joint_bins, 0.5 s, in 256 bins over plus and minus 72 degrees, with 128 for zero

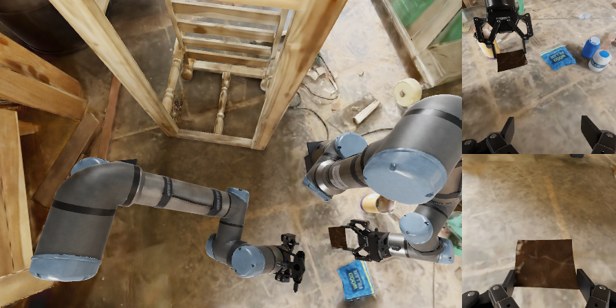R joints -226 -91 -137 -76 67 142, -324 -443 230, 9 64 -76, 100 -4 8, 81. L joints -198 -120 -99 -13 91 -1, -355 -225 325, -18 -59 -79, -96 29 0, 87. Camera -151 -25 1229, 20 -1 -98, -10 -100 -1

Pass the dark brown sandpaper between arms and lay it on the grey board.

186 131 123 123 139 146 121 128 128 128 128 128 128 255
